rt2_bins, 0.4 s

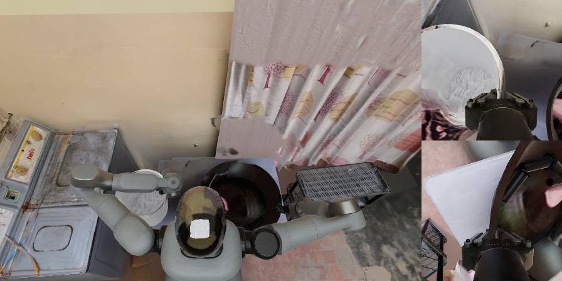R 317 -439 77, 30 36 -89, 26 86 43, 13. L 335 223 282, 26 25 -93, 38 -92 -13, 5. Camera -176 -17 1560, 56 0 -83, 2 -100 2

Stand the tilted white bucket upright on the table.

0 128 128 128 128 128 128 255 134 111 122 127 126 134 255
